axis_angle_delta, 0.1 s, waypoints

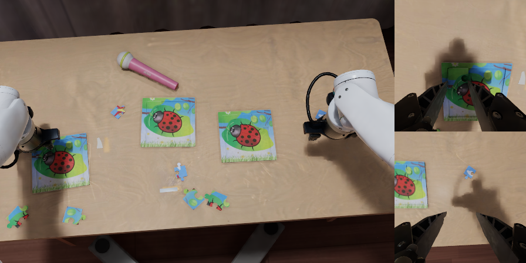R 437 -367 103, 6 -7 -100, -5 -100 7, 57. L 502 357 23, 2 0 -100, 7 -100 0, 39. Camera 90 -11 1091, 37 -4 -93, -10 -99 0

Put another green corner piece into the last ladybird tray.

right position: 0.0 0.0 0.0; rotation: 0.16 0.39 0.91 0.7; gripper: 5.8
left position: 0.0 0.1 -0.2; rotation: -0.32 -0.21 -0.92 0.5; gripper: 3.5
